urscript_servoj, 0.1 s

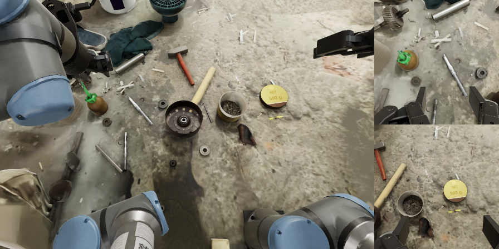R joints -71 -54 -111 -76 83 15, 375 -309 417, 49 3 -87, 3 -100 -2, 87. L joints -69 -64 -120 -67 85 6, 413 253 292, 32 3 -95, 23 -97 5, 55. Camera 77 2 745, 39 0 -92, 0 -100 0
servoj([-1.2448, -0.9370, -1.9459, -1.3279, 1.4417, 0.2557]) # right
rq_move(1) # right
servoj([-1.2112, -1.1196, -2.0955, -1.1744, 1.4902, 0.1014]) # left
rq_move(96) # left

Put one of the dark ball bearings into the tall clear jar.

servoj([-1.3687, -1.2735, -2.1330, -1.0702, 1.5674, -0.1553]) # left
rq_move(97) # left
